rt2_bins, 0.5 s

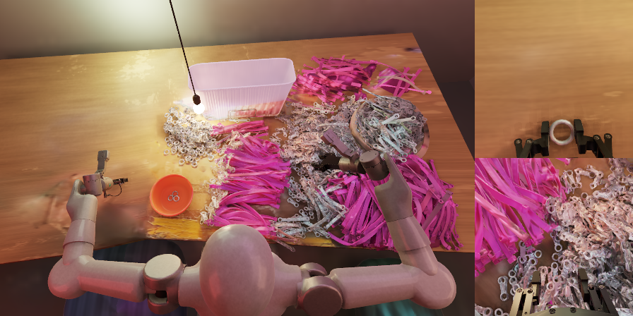R 460 -312 232, 39 41 -82, 73 -68 0, 42. L 414 600 15, 37 8 -92, 20 -98 -1, 28. Camera 55 3 1198, 39 2 -92, 3 -100 -1

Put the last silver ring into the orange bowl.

0 128 128 128 128 128 128 101 123 115 177 128 127 124 255
